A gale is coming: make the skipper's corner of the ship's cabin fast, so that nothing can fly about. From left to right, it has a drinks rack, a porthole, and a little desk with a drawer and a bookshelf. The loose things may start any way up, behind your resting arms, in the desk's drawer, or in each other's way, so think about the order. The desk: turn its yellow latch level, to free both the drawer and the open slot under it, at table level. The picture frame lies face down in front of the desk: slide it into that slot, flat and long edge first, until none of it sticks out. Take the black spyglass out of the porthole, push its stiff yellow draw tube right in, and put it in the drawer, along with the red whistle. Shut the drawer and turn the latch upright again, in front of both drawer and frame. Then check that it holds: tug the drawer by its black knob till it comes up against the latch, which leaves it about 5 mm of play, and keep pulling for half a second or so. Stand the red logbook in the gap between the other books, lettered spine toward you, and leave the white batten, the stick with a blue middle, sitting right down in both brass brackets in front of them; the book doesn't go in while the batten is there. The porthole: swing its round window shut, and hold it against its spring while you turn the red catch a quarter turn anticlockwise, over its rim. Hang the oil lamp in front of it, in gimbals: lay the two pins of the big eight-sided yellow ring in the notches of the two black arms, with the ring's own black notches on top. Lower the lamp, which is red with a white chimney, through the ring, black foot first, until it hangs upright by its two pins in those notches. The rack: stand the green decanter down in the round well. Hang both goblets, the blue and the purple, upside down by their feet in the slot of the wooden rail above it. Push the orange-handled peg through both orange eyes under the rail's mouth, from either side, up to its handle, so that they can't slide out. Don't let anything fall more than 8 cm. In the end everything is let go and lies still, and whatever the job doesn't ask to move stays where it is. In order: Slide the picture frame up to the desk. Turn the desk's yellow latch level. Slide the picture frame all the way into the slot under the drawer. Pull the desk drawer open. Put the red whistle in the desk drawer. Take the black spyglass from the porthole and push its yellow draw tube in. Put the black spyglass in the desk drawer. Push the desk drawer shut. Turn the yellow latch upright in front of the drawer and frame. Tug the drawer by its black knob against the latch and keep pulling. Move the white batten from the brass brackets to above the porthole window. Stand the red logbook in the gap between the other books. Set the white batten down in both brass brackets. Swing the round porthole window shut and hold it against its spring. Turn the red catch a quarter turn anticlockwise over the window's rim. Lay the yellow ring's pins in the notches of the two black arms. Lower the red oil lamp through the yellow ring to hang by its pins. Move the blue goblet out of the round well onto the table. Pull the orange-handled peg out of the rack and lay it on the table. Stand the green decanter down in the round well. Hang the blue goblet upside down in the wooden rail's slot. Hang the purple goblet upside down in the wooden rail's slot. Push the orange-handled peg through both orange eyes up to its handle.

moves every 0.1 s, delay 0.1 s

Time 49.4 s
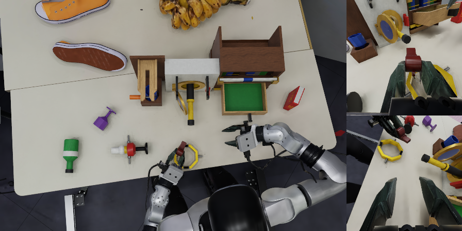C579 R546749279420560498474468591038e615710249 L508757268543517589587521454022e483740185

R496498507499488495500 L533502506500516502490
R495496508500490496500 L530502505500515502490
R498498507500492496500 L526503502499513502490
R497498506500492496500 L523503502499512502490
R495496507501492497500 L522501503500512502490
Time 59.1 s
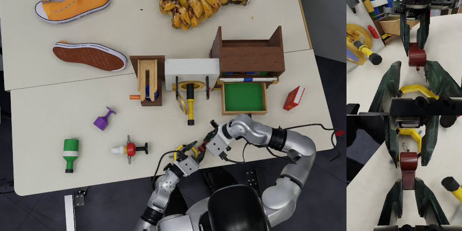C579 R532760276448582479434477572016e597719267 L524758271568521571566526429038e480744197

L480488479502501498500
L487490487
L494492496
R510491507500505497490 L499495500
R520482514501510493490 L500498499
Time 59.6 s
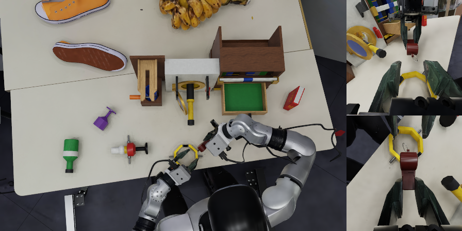C579 R533760276448583479435477573016e598719267 L518755265569519570565527429038e477738190

R518483511501508493490
R519483510500509494490
R524482513500511493490
R526481515501512493490
R524482517501514494490
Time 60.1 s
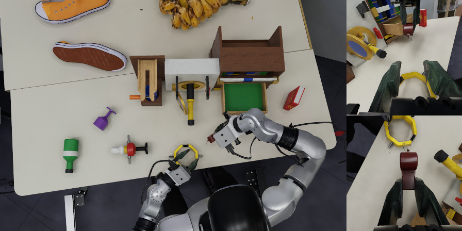C579 R542752283454588489446482582016e601712266 L518754265569518570565527429038e477738190

R526482520501516494490
R520486516501513495490
R520488519501515495490
R522487524501518494490
R524486530502522494490
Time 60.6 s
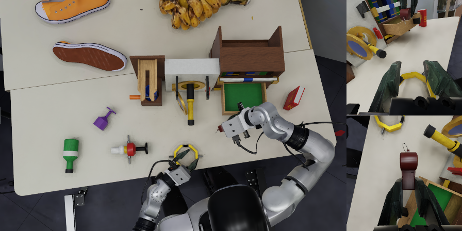C579 R551745290460592499462484591016e604706264 L518754265569518570565526429038e477738190

R522489531501522493490
R517496522501516495490
R514498521501514495490
R512498520501514495490
R512497522502515495490
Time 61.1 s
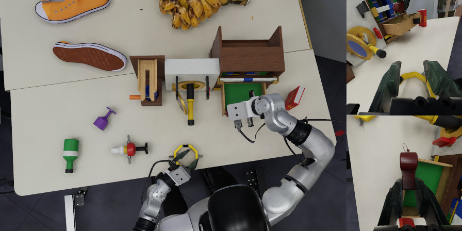C579 R557741300468594510484485598016e602703266 L518754265569518570565526429038e477738190

R510499515501511497490e495491503
R508502513501509497490e496492502
R505504511500507498490
R505506510500507498490
R505503510500507498490
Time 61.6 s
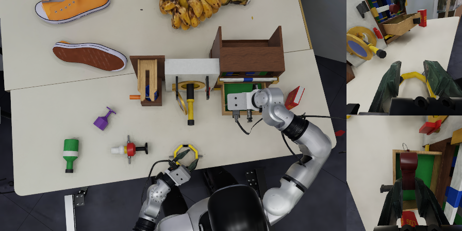C579 R559741306473595515497484599016e599700268 L518754265569518570565526429038e477738190

R505502510501507498490
R505502511501507498490
R506501512502506497490
R505500509502504498490
R504499506502503498490
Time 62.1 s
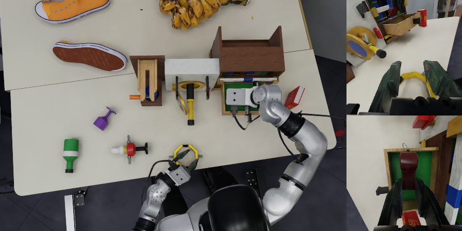C579 R559742309476596516505484599016e596701269 L518754265569518570565526429038e477738190

R504499504
R504499503
R503499503
R503499503
R502499503
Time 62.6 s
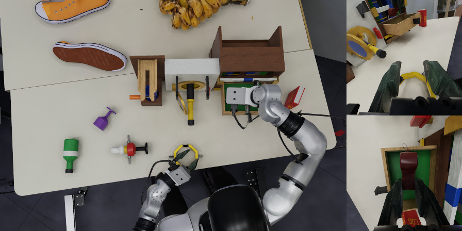C579 R560742310477596517506484598016e596701269 L518754265569518570565526429038e477738190

R502499502
hold
hold
hold
R499507500499499500490
R498515499499498500490
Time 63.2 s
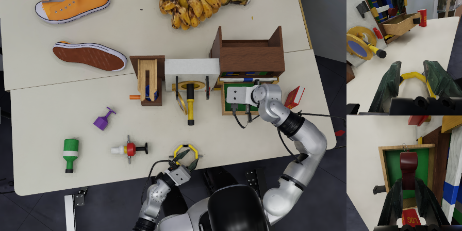C579 R560742311478596518507483598016e596701269 L518754265569518570565526429038e477738190

R498519500
R499518499
R498515499
R498512499
R497509499
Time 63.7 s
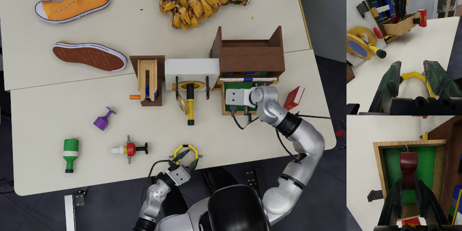C579 R561749311479596518506483598016e596704270 L518754265569518570565526429038e477738190

R497508499
R497509499
R497509498
R498508499
R498505499
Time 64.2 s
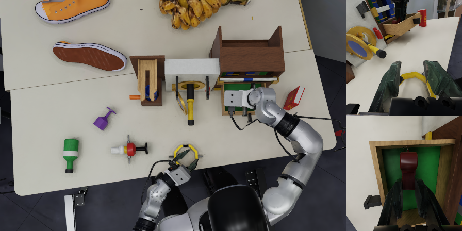C579 R560752311478596518505483598016e596706270 L518754265569518570565526429038e477738190

R498503498
R498502498499500501514
R498502498499500501508
R499502498499500501505
R498502498
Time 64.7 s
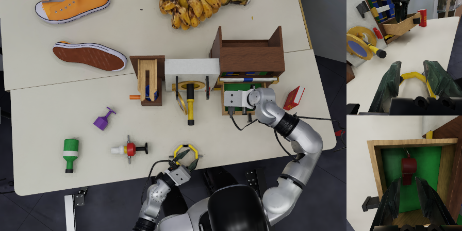C579 R560753311478596518505483598025e596706270 L518754265569518570565526429038e477738190

R499501498
hold
hold
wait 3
R502488498 L499498504504496507510
R505476496 L499496507507493513510
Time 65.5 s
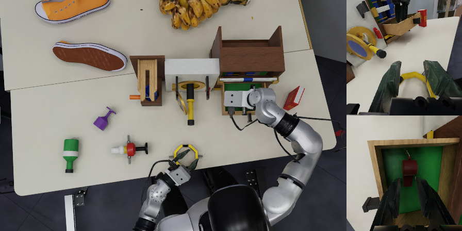C579 R560753311478596517506483598025e597706269 L518754265568518571566527430040e477738190

R506468494 L499495509510493518506
R506467493 L498495510512494519500
R503479494 L497496510514496519500
R500491497 L497496510515498518500
R499498498 L497496509516501517500
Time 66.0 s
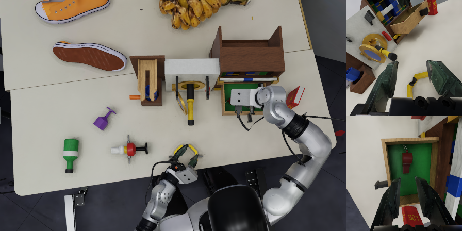C579 R563742309478596518506483598025e599700268 L517752268557522579561553441048e477739190

R499498500 L497497509517503516500
R499498500 L497499508517505516500
R499498501 L497500508518506515500
L496500508518508514500
L496500508517510513500
